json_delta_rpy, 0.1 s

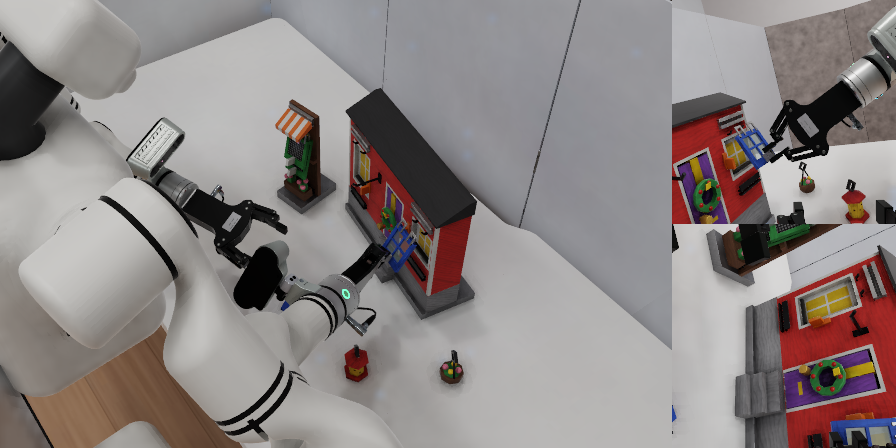R 381 -89 142, 84 36 -40, 47 -13 87, 12. L 274 38 127, 39 -91 -15, -91 -36 -22, 62. Camera -104 -627 989, 41 54 -73, 80 -60 0

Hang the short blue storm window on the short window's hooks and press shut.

{"right": {"position": {"x": 1.8, "y": -1.3, "z": 0.1}, "rotation": {"roll": -2.0, "pitch": -1.2, "yaw": 0.0}, "grip": 0.15}, "left": {"grip": 1.00}}
